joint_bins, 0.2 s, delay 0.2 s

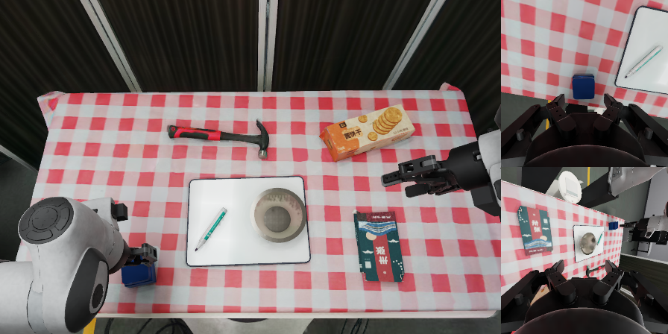R joints -3 -6 -21 -135 38 106 93, 427 -293 249, 0 67 -74, 0 74 67, 85. L joints -2 -20 2 -171 0 149 -55, 305 249 110, -4 -1 -100, 18 -98 0, 82. Camera 194 -18 897, 39 1 -92, -1 -100 -1

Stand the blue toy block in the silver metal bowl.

128 128 128 128 128 128 128 255 127 148 129 129 125 147 130 246
